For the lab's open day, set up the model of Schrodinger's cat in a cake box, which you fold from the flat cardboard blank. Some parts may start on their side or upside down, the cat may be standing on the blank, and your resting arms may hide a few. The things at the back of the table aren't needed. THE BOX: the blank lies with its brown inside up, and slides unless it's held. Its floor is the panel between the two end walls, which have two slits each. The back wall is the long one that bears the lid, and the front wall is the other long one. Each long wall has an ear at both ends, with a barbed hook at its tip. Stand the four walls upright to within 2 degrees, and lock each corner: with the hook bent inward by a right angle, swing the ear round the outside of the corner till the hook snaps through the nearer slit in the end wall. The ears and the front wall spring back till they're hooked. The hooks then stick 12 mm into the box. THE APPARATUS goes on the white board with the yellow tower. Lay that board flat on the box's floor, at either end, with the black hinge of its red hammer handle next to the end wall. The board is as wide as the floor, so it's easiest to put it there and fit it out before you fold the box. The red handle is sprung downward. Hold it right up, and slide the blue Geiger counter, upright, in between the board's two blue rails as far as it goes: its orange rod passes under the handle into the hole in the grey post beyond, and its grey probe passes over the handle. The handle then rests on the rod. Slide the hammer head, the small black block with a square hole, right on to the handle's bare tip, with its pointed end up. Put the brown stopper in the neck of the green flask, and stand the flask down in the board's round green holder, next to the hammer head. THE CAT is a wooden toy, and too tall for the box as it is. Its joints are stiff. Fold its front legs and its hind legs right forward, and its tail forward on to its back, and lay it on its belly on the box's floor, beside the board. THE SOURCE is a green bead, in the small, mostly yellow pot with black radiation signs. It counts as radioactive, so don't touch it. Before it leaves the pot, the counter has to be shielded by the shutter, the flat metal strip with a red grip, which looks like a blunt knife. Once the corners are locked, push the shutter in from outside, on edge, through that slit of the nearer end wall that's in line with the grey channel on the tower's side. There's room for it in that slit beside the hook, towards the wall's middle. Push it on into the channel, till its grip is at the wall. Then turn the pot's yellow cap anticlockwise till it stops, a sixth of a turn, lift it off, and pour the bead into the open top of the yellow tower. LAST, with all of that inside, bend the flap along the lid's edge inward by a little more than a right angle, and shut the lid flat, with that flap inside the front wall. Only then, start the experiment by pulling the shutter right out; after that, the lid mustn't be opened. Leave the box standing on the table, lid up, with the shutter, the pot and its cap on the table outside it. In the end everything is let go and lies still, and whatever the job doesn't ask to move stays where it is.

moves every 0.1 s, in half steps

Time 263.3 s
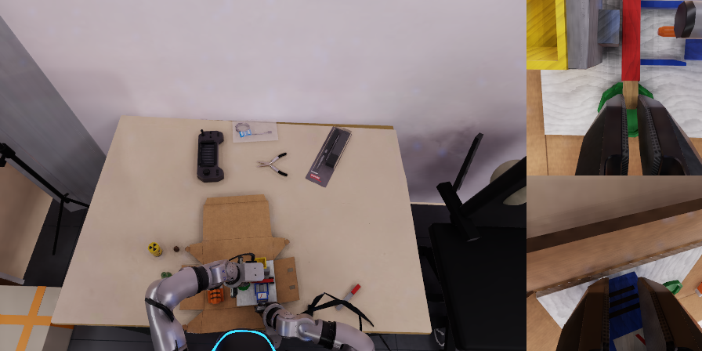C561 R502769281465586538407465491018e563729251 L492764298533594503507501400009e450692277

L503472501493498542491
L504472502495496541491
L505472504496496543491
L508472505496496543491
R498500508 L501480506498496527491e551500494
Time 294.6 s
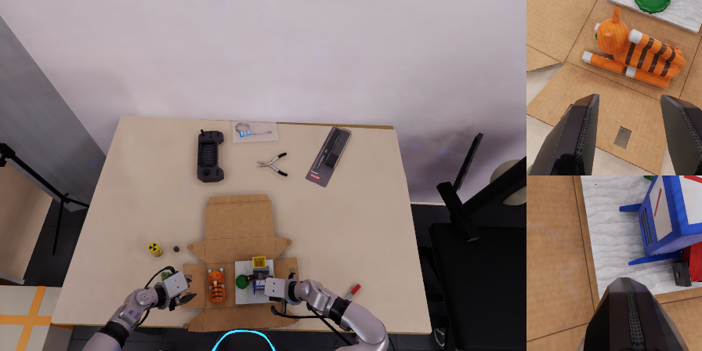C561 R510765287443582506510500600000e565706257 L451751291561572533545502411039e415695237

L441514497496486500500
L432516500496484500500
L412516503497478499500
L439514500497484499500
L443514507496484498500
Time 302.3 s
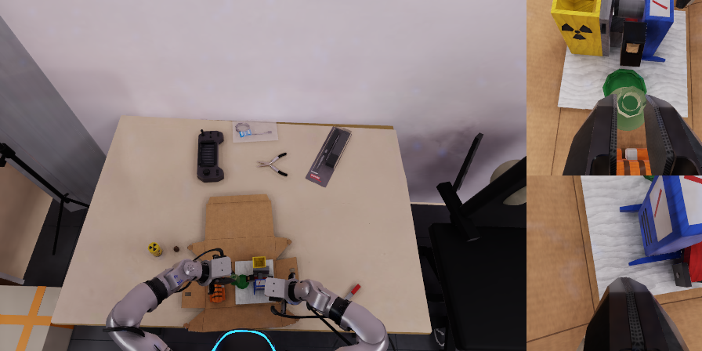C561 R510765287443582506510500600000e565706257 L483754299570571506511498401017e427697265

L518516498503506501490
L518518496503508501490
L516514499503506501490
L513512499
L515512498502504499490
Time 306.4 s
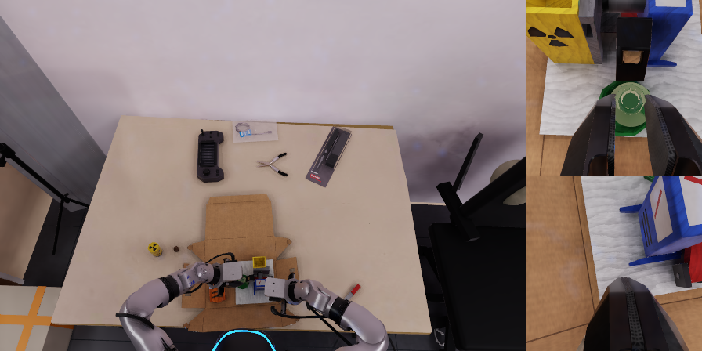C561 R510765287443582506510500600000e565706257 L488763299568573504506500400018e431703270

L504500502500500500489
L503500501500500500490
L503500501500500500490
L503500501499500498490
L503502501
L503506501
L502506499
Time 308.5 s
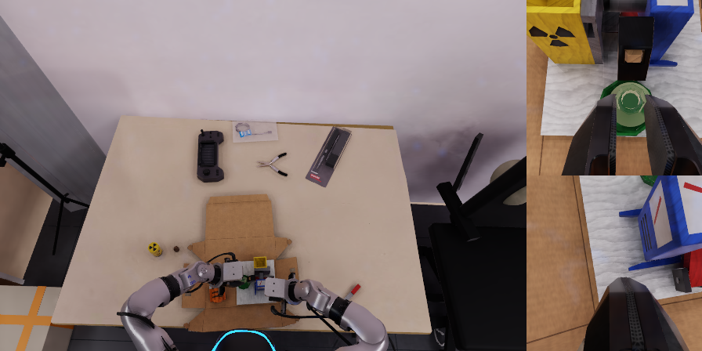C561 R510765287443582506510500600000e565706257 L489763299569572504506499400017e431703270

L498498504
L496498505
L494498506
L498496504
L499496503
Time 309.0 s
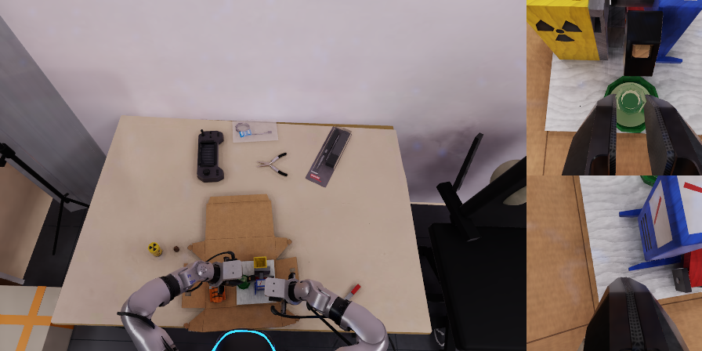C561 R510765287443582506510500600000e565706257 L488763299568573504507499400017e431703270

L500498500
L500500500
L500502500
hold
hold
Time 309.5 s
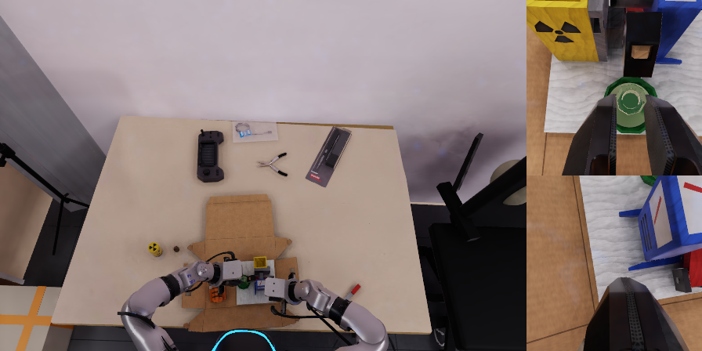C561 R510765287443582506510500600000e565706257 L489763299569572504506499400017e431703271

hold
hold
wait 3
R521480508495502510500 L498502501501502502516
R543462516490502522500 L498502501501500502516
R537466517493502519500 L498500501500500500512
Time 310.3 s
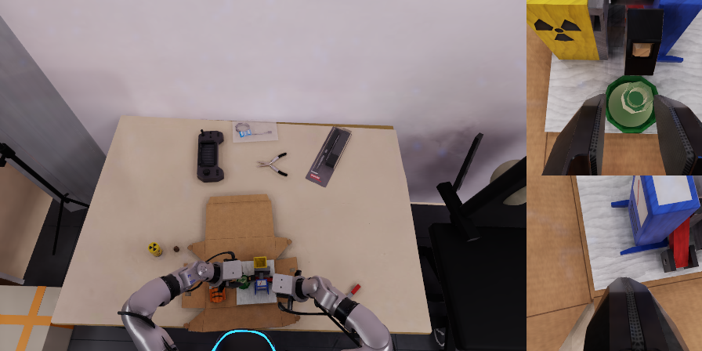C561 R514763288440580504511503599000e566705255 L488763300568573504506500400030e431704271

R526456519490500525536 L501498497
R523444521483500534536 L501498494
R519428535482504542526 L502498496
R510424539481506545507
R491422539482504547500 L480476498501500502500
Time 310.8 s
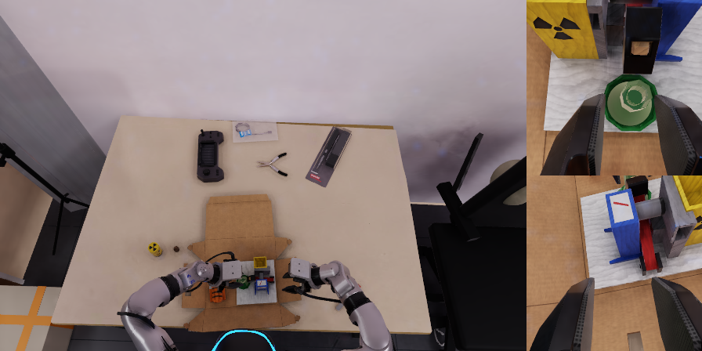C561 R518750294421561495508519598035e566706255 L488763299568573504506500400031e431703270

R482418539482506547500 L458456498
R467420537483504544500 L454450503505510511500
R457424536483506541500 L466462502508518521500
R465446527487504529500 L479478504507518519500
R461452524488504526500 L468486508508516524508
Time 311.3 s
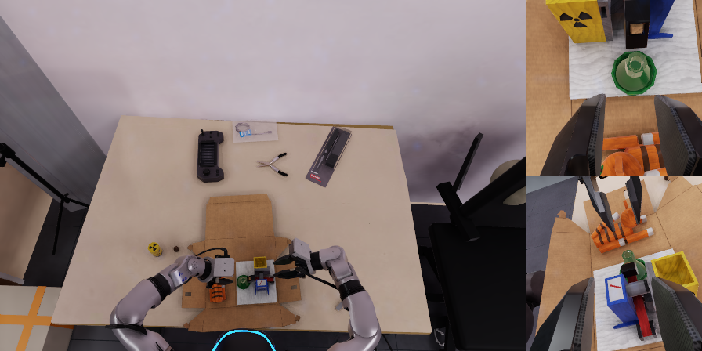C561 R510737301408537491503533594035e561708261 L480755300562579502498504400033e428696267

R449452525488504526500 L460486515509520530508
R459460518492502521500 L468486517509514522505
R481476512496504512500 L461492520510516524500
R499488506 L453492522511520529500
R498492504 L439490534515524535500
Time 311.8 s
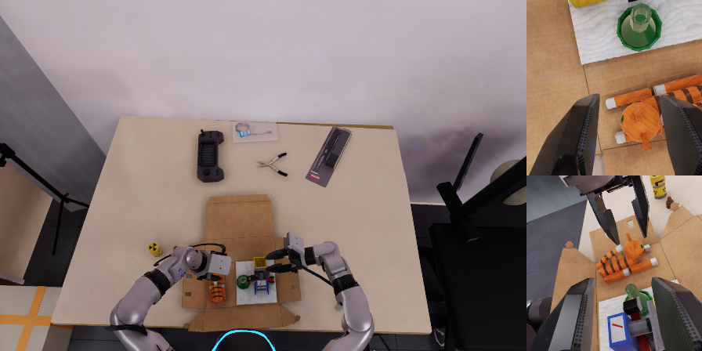C561 R505733304404528490501537593035e558709264 L473752303548588500484509402038e429694267

R499492503 L435494536515524535500
R499492503 L427498538515524535500
R498494501 L426498539516526537500
R498496501 L427500541516526537500
L427500541518526536500
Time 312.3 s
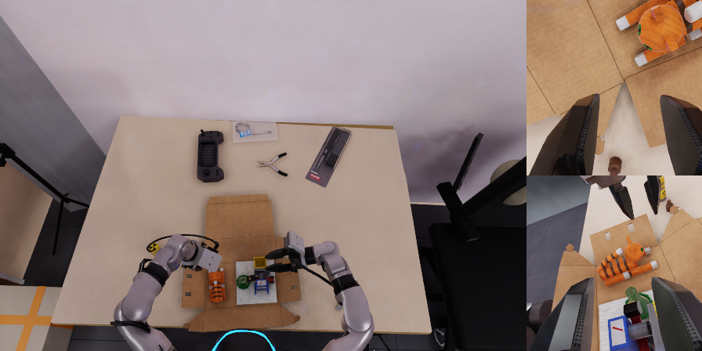C561 R505732304404527491501537593035e558709264 L458752311521598503461512409038e432693269

L427502541518526536500e505514508
L425506538516526537500e505516508
L432508538516526537500
L441506537517526534500
L457508525510518524500
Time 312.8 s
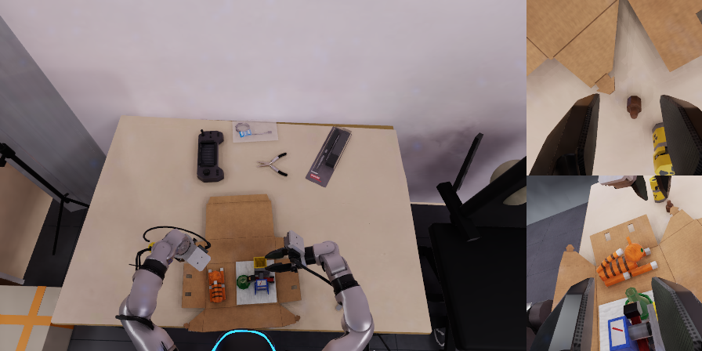C561 R505732304404527491501537593035e558708264 L444755318498599512441509420038e433695271

L459512518508514524500
L466514517508514521500
L466514517509514522500
L472510512506510517500
L478510509505508516500
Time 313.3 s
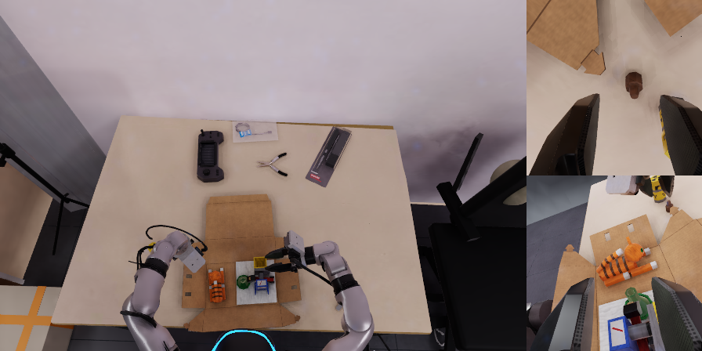C561 R505732304404527491501537593035e558708264 L439758321487597518432504427038e434697272

L481510507506506513500
L481510507507508515500
L483512506507508515500
L481512507505508516500
L483512506504506514500
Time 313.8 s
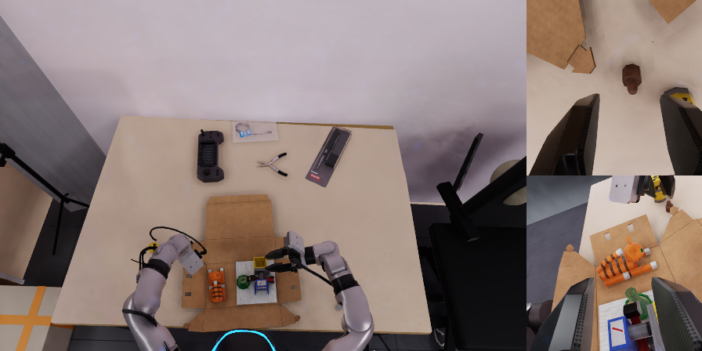C561 R504732304404527491501537593035e558708264 L436760322479595523428501431038e434697272

L487506506504504510500
L489502505
L494500501
L494498501
L494498501
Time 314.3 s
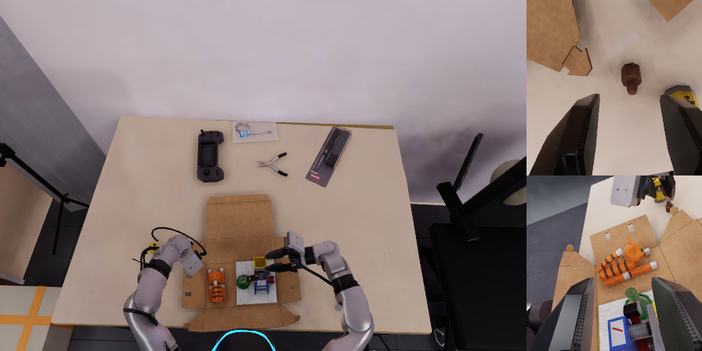C561 R504732304404527491501537593035e558708264 L435761322478594524426500432038e435698272

L492498503
L494498501
L497498502
hold
hold
hold
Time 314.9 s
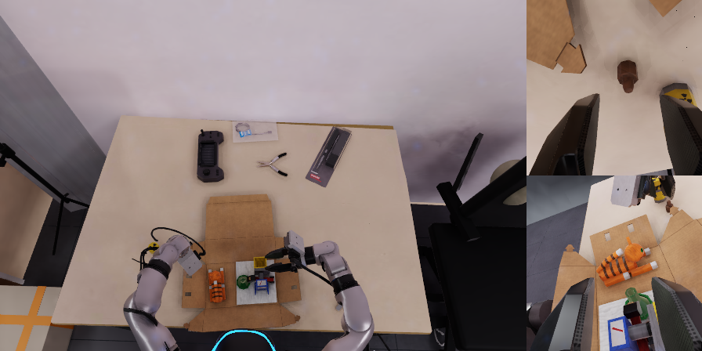C561 R504732304404527491501537593035e558708264 L434761322477594524427499432038e435698272

L494512506500500500490
L490524511500500500490
L486532511500500500493
L488526507
L489522505
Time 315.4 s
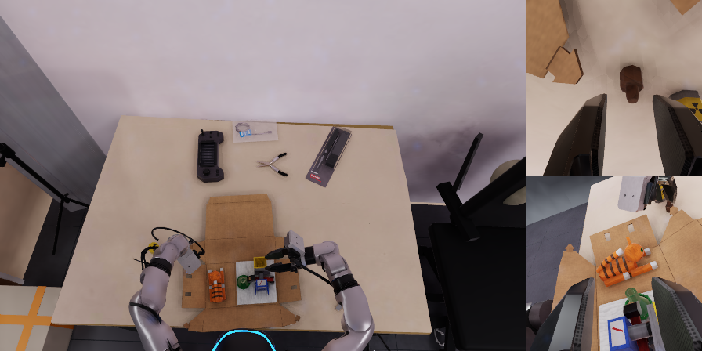C561 R504732304404527491501537593035e558708264 L433765324477594525427500432029e437701274

L490520504
L492520503
L492518503
L492518503
L492518503
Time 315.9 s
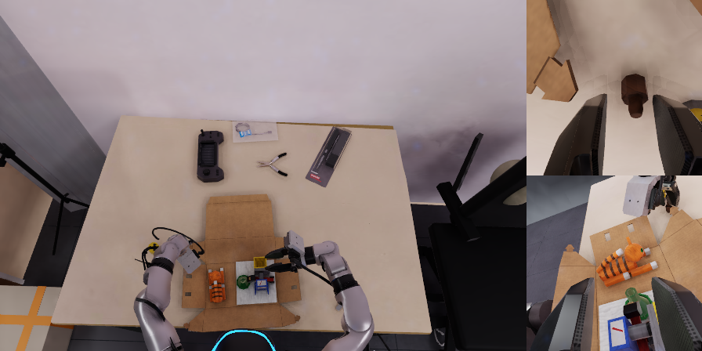C561 R504732304404527491501537593035e558708264 L432769326477594525427500432029e438705275

L493514500
L494508499
L495504496
L495504496498500501477
L495504496498500501478
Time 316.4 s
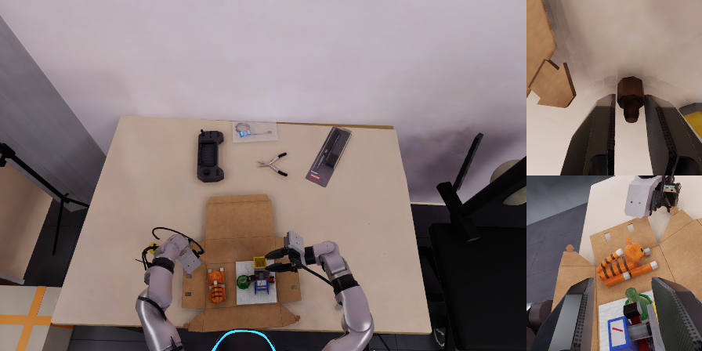C561 R504732304404527491501537593035e558708264 L432770326477594525427500432017e439706275

L497504495497500499489
L497504495497498499491
L497504495498498501491
L498504497498498501491
L498504497
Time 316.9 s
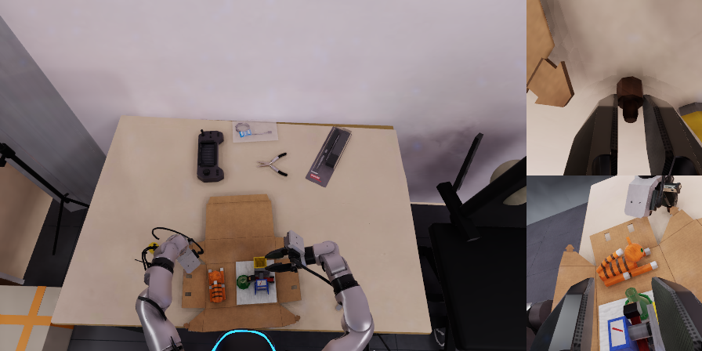C561 R504732304404527491501537593035e558708264 L432770326477594525427500432016e439706275

L499504498
L498504497
L499502498
L498504497
L499502498
L499502498
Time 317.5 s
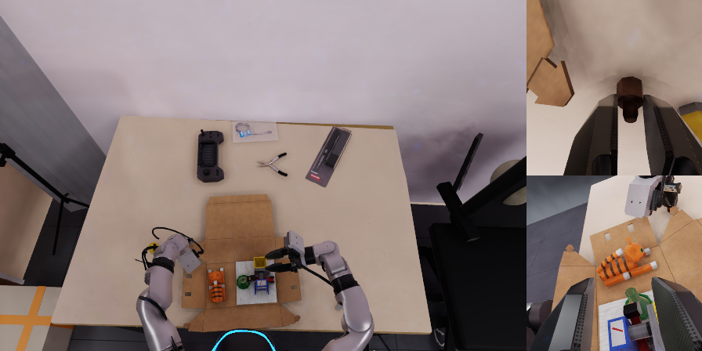C561 R504732304404527491501537593035e558708264 L432770326477594525427500432016e439706275

L501502497
L500482496500500496490
L500462496502502492490
L506454494507504477490
L515454498511506465490
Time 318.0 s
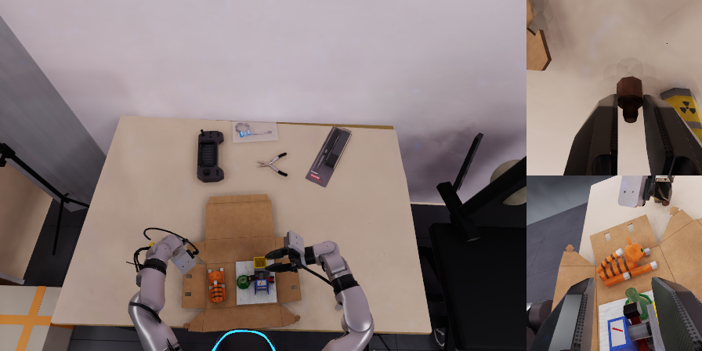C561 R504732304404527491501537593035e558708264 L429766324482595525428504431016e435702273

L526460496514506454490
L537458498514506451490
L545456496516506450490
L550454497516506450490
L556454496518508449490
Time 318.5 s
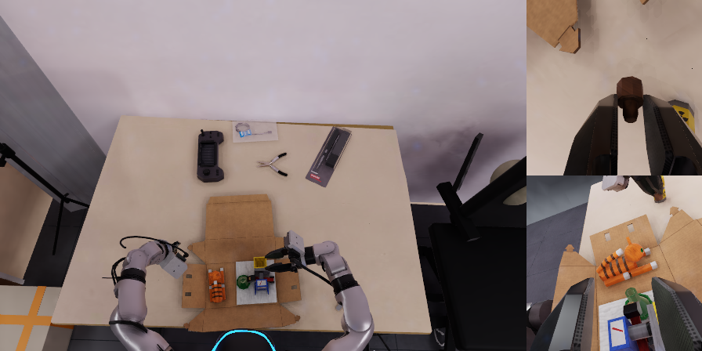C561 R504732304404527491501537593035e558708264 L432759320513594532433532433016e427699266

L563452496518508449490
L566454492516506450490
L569456490516506450490
L572456490518506449490
L574454489518506449490
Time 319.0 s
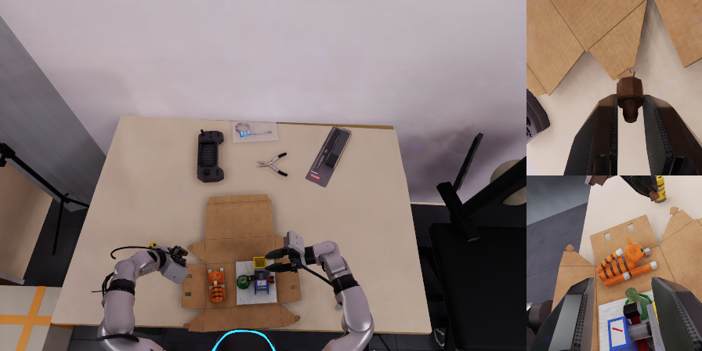C561 R504732304404527491501537593035e558708264 L443753317543581540448559438016e422698260

L578452489518506449490
L577450487518506449490
L579450486518506449490
L577450487518506449490
L580450488518506449490
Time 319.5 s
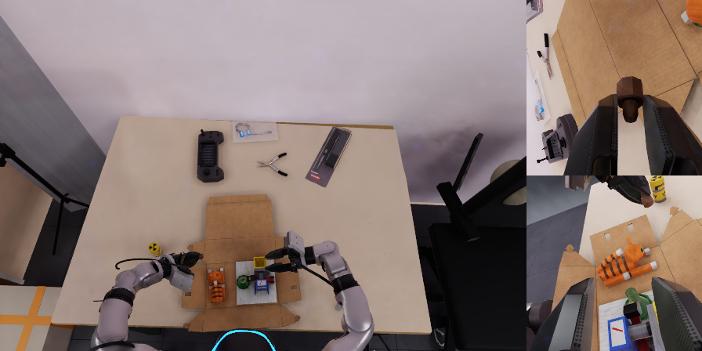C561 R504732304404527491501537593035e558708264 L456747312568558545470578445016e419699256

L577448487518504449490
L579448486518504449490e493518493
L577450487518504449490e495520496
L581448490520504450490
L584444490521506451490
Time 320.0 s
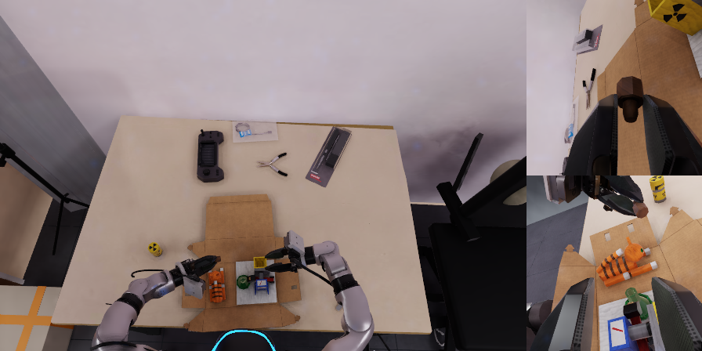C561 R504732304404527491501537593035e558708264 L471741309583527549499588453016e419703256

L582454484520504452490
L579456484517504452490
L575460484516504454490
L566464489517504459490
L556468491515502467490
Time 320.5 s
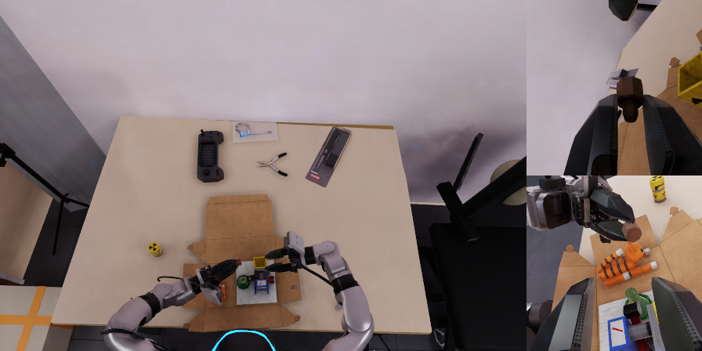C561 R504732304404527491501537593035e558708264 L486737306587497548525588460016e422710260

L535472495512502478490
L527472495510502482490
L527476495510502482490
L530478495509502480490
L526478496508502483490
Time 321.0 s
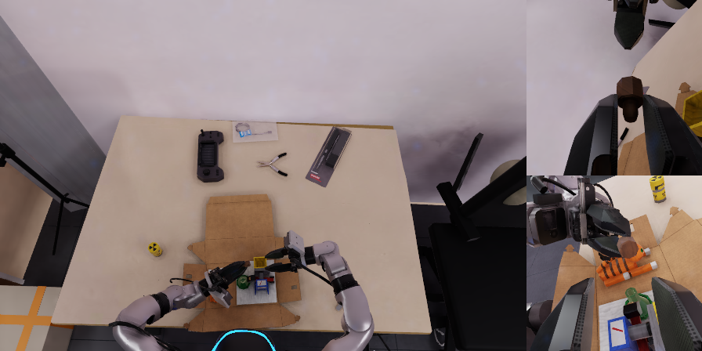C561 R504732304404527491501537593035e558708264 L492736304587485548535586463016e424714263

L522476498508502486490
L520476497508502486490
L521478496508502486490e508520502
L520478497508502486490e508520502
L514476500507502489490
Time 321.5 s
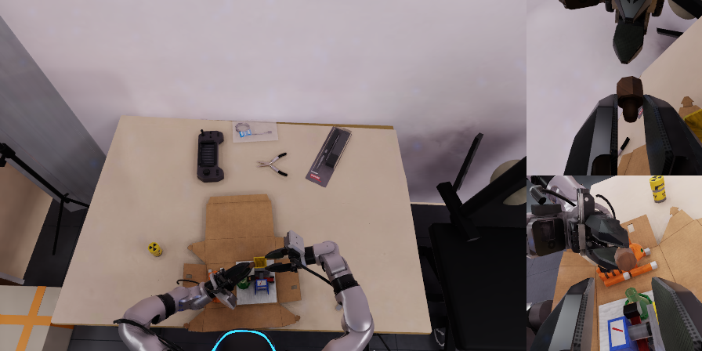C561 R504732304404527491501537593035e558708264 L495736304586479547541584464016e426718264

L510476501507502493490
L504478500506500494490
L506478499506502494490
L506478499505502492490
L506480499505502492490
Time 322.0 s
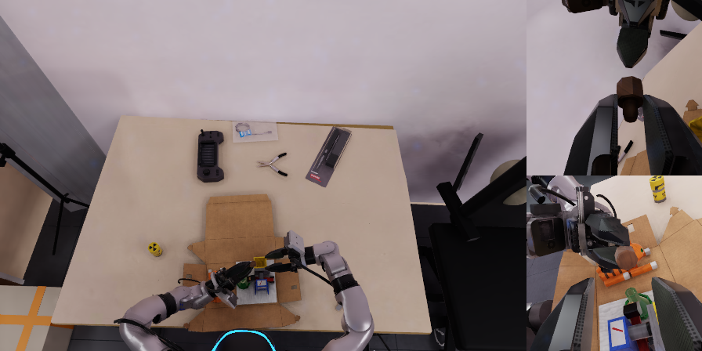C561 R504732304404527491501537593035e558708264 L495735304585477547542584466016e426718264

L503484498504502495490
L503490498
L502494499
hold
hold
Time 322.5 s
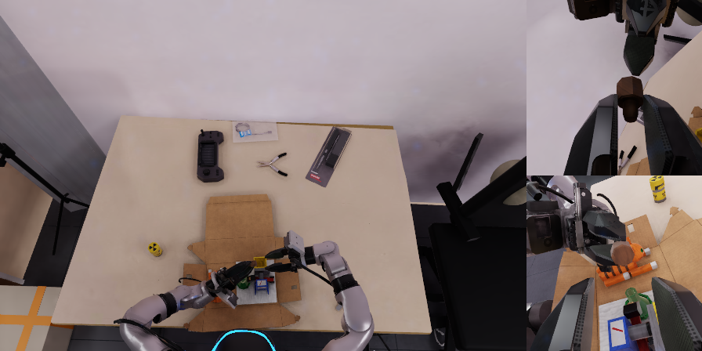C561 R504732304404527491501537593035e558709265 L496733304585475546543584466016e426718264

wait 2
R486502500
R471506499499498503500
R464506499
R468504498
R484502501
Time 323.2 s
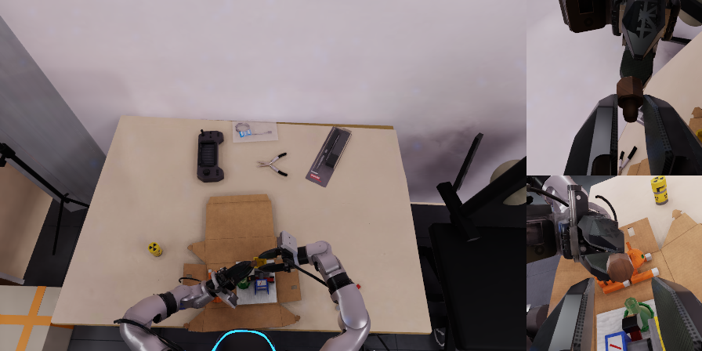C561 R500733304404526490501537593035e556710266 L496733304585475546543584466016e427718264

R486500500
R485502498
R482502497
R479502497498498504500
R480502498
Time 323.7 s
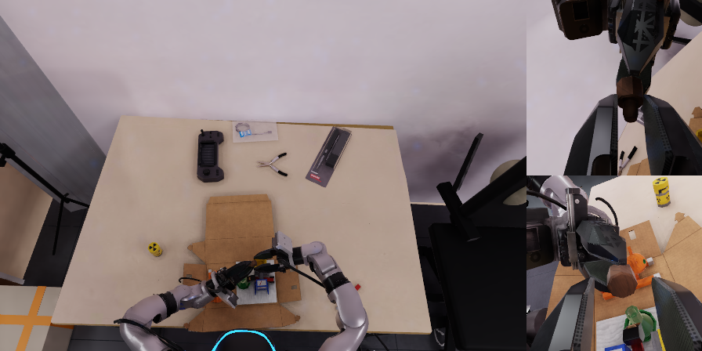C561 R496734304404526489500537593035e555710267 L496733304585475546543584466016e427718264

R486502500
R496500500
hold
R499498498499502503472
R500500500499502503472
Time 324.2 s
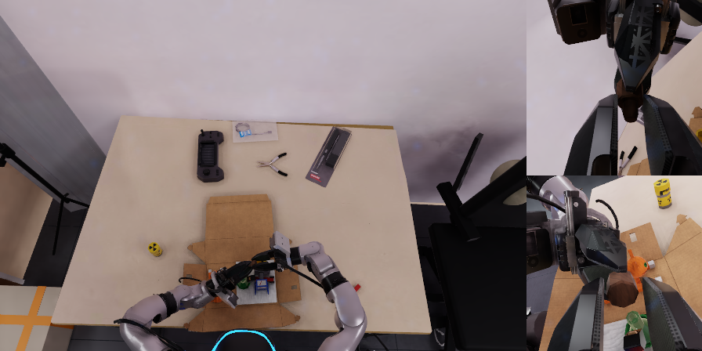C561 R495734304404525490500537593024e555711267 L496733304585475546543584466016e427718264

R499500498498500501484
R498500501500500500492
R498500501500500500492
R497500499500500500492
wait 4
L501500497500500500514
L502500499500500500514
